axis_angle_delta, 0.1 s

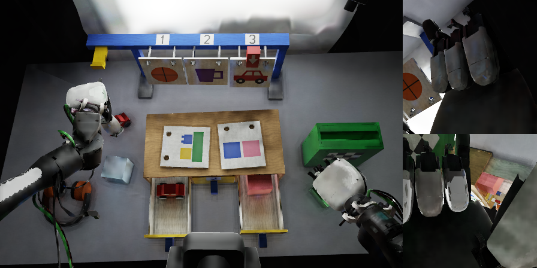R 284 -282 67, -4 8 -100, -88 -48 0, 81, tips 36 128 71, 40 22 79, 26 76 4, 40 74 -8, 53 73 -26. L 495 288 90, 25 -52 -82, 91 41 3, 63, tips 34 -119 73, 35 -31 76, 20 -73 12, 33 -72 -2, 47 -71 -16. Camera 145 -4 862, 35 6 -93, -1 -100 -7

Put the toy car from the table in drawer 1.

right position: 0.0 0.0 0.0; rotation: 0.35 0.11 0.93 0.1; gripper: 8.6
left position: 0.5 0.4 -0.7; rotation: -0.23 0.30 0.92 1.6; gripper: 6.8; thumb: 0.0 0.1 0.0; index: 0.0 0.0 0.0
